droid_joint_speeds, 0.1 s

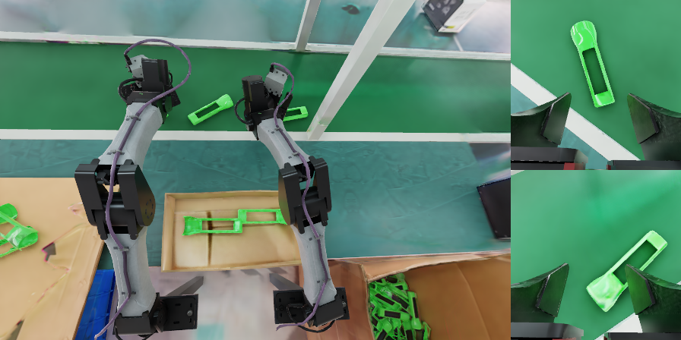R joints 16 149 122 -8 41 24, 649 -131 45, 77 -46 -44, -51 -86 1, 86. L joints -1 143 123 -26 -30 -20, 617 272 64, 62 49 -62, 56 -82 -10, 87. Camera 148 -3 701, 35 -8 -93, -3 -100 8

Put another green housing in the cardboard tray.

[0.00, -0.02, 0.02, -0.05, -0.02, -0.01, 0.00, -0.02, 0.06, 0.06, -0.02, -0.06, -0.02, 0.00]
